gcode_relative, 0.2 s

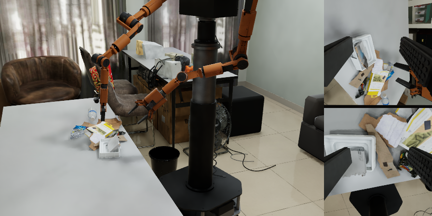R 551 -232 180, 6 -11 -99, -43 -90 8, 72. L 491 12 244, 65 -39 -65, 52 -40 75, 62. Base. Camera 1364 1448 910, -55 -76 -34, -81 59 0

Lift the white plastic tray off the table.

T1 G91 G1 X-6.2 Y-5.6 Z-10.9 A-0.3 B1.2 C-0.8 S72.2
T2 G91 G1 X-0.5 Y-4.2 Z-9.8 A-0.2 B0.0 C0.3 S61.4
